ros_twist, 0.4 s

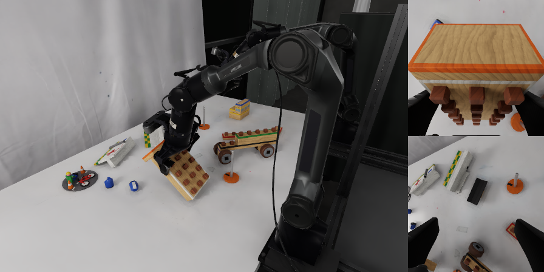R 427 -57 219, 55 24 -80, -17 -90 -39, 99. L 353 272 109, 30 -12 -95, 5 -99 14, 95. Camera -47 715 497, 50 -73 -47, -83 -56 0

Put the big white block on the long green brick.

right_twist: {linear: {x: 0.096, y: -0.004, z: 0.031}, angular: {x: 0.17, y: -0.20, z: -0.60}}
right_gripper: {position: 0.100}
left_twist: {linear: {x: 0.059, y: -0.027, z: 0.033}, angular: {x: -0.37, y: -0.20, z: 0.56}}
left_gripper: {position: 0.055}
